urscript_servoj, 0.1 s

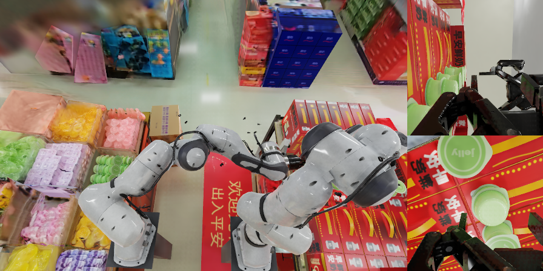R joints -32 10 -27 -132 7 141 44, 269 -717 311, 0 0 -100, 94 -35 0, 78. L joints -35 77 -52 -65 -134 154 -80, 331 -590 330, 14 -99 0, 0 0 100, 59. Camera -142 -35 1321, 51 1 -86, 4 -100 1
servoj([-0.5608, 0.1827, -0.4634, -2.3083, 0.1169, 2.4621, 0.7765]) # right
rq_move(29) # right
servoj([-0.6034, 1.3479, -0.9109, -1.1340, -2.3365, 2.6800, -1.3995]) # left
rq_move(84) # left

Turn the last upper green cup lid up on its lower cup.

servoj([-0.5608, 0.1839, -0.4634, -2.3078, 0.1169, 2.4621, 0.7764]) # right
rq_move(28) # right
rq_move(85) # left
